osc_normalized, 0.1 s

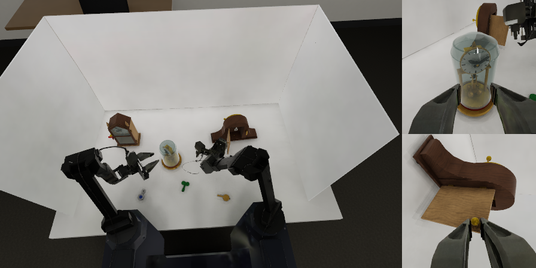R 369 -162 132, 76 -50 -41, 35 -23 91, 9. L 313 193 132, 54 -80 -26, -83 -55 -2, 39. Camera -163 -31 1092, 53 -1 -85, -6 -100 -2

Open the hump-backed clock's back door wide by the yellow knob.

[0.014, 0.014, -0.002, 0.001, 0.000, -0.022, 0.83, 0.000, 0.000, 0.000, 0.000, 0.000, 0.000, -0.17]
